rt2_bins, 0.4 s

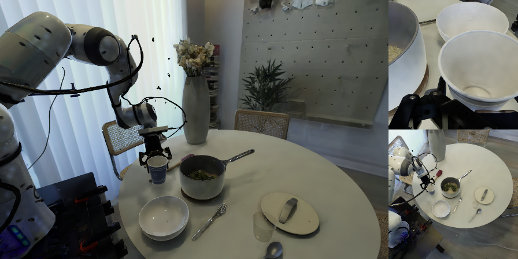R 444 96 99, -21 -82 -53, -96 26 -2, 78. Camera 181 -579 590, 52 76 -39, 82 -57 -2

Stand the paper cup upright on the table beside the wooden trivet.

0 177 138 126 127 127 128 16
